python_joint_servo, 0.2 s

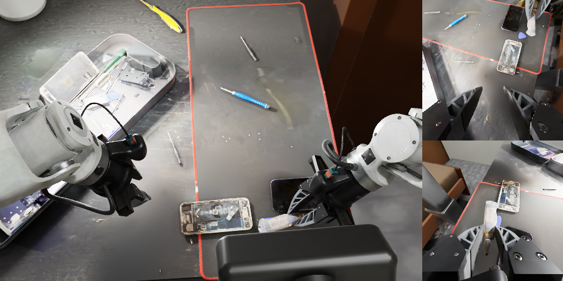R joints -41 -26 17 -105 23 8 59, 304 -110 53, -16 63 -76, 97 25 0, 19. L joints -35 -23 56 -119 -62 33 -27, 349 177 118, 13 -40 -91, -95 -33 1, 41. Camera -38 73 910, 52 -3 -86, -6 -100 0
right.servo_j([-0.714, -0.448, 0.289, -1.839, 0.404, 0.146, 1.021])
right.gripper.move(0.019)
left.servo_j([-0.612, -0.405, 0.974, -2.073, -1.079, 0.577, -0.469])
left.gripper.move(0.041)

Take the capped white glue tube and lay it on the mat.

right.servo_j([-0.742, -0.385, 0.292, -1.873, 0.423, 0.138, 0.980])
right.gripper.move(0.005)
left.servo_j([-0.638, -0.374, 0.992, -2.079, -1.051, 0.581, -0.497])
left.gripper.move(0.042)
